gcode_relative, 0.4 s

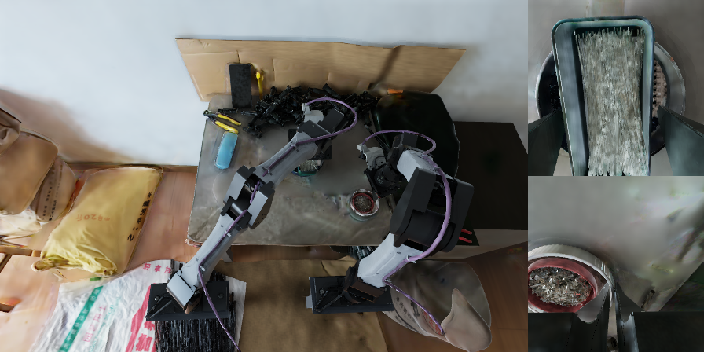R 284 -360 16, 15 6 -99, 33 -94 -1, 5. L 435 -141 43, 53 2 -85, -1 -100 -2, 86. Camera -45 19 857, 45 -1 -89, -4 -100 0

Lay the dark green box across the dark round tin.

T1 G91 G1 X22.8 Y21.4 Z61.7 A-0.3 B-1.0 C-2.5 S0.0
T2 G91 G1 X-6.0 Y27.6 Z51.8 A-7.9 B2.4 C-0.6 S86.8
